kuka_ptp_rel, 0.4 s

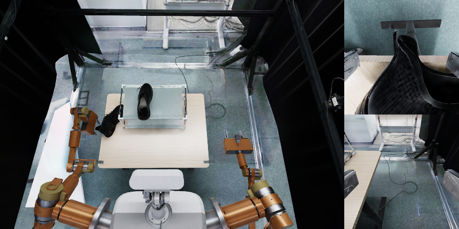R joints 98 -88 -64 -118 23 32 -9, 423 -454 207, 93 0 -37, 1 -100 2, 84. L joints 27 79 -102 -65 -19 105 -92, 508 502 38, -8 -19 -98, 100 -5 -7, 83. Camera 56 -38 1414, 38 -1 -92, -1 -100 1

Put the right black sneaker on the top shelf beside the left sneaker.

L: PTP_REL {A1 0.22, A2 0.22, A3 0.04, A4 0.75, A5 0.16, A6 -0.99, A7 0.21}
L: GRIP(83.5)
